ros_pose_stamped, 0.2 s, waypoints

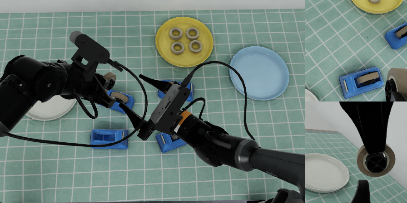R 263 14 212, 65 75 -11, 74 -58 33, 72. L 287 88 228, 41 -36 -84, -64 -77 2, 12. Camera -1 0 858, 35 -3 -93, -3 -100 3
right_pose: {position: {x: 0.2627, y: 0.0136, z: 0.2124}, orientation: {x: -0.614, y: -0.422, z: -0.644, w: 0.172}}
right_gripper: {position: 0.0716}
left_pose: {position: {x: 0.2866, y: 0.0885, z: 0.2283}, orientation: {x: 0.903, y: -0.322, z: 0.264, w: 0.107}}
left_gripper: {position: 0.0118}

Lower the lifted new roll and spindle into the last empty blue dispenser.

right_pose: {position: {x: 0.2589, y: -0.0196, z: 0.2022}, orientation: {x: -0.648, y: -0.421, z: -0.618, w: 0.142}}
right_gripper: {position: 0.0720}
left_pose: {position: {x: 0.2802, y: 0.0905, z: 0.2199}, orientation: {x: 0.895, y: -0.350, z: 0.254, w: 0.109}}
left_gripper: {position: 0.0000}
